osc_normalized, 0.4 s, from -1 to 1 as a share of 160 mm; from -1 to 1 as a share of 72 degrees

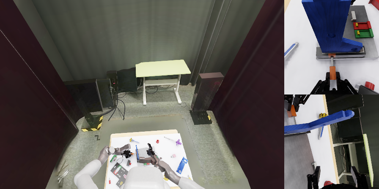R 455 -55 125, 83 30 -46, 52 -16 84, 70. L 439 119 33, 8 -70 -71, -99 -12 0, 13. Camera -55 -9 1386, 71 -2 -71, -6 -100 -3

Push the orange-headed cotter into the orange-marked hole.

[0.000, 0.000, 0.000, 0.000, 0.000, 0.000, -1.00, 0.007, -0.036, -0.006, 0.000, 0.000, 0.000, 1.00]
